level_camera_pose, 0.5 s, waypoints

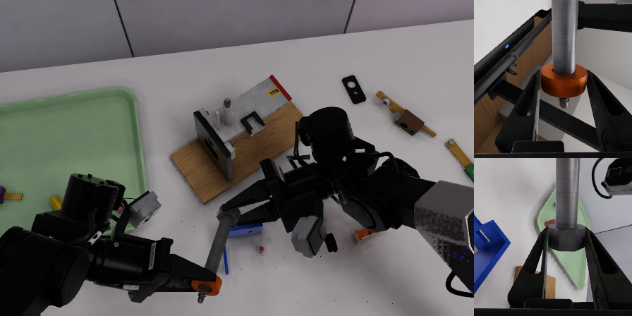R -5 786 221, -93 18 -31, -30 -86 41, 30. L -48 742 107, 90 42 -12, 44 -88 18, 38. Camera 912, 0 93 36, 100 0 0
R499696305407518469470414541030 L488685277590542488544412518038

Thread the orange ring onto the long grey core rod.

R498696305407517468470414541000 L488686277590542487544412518034
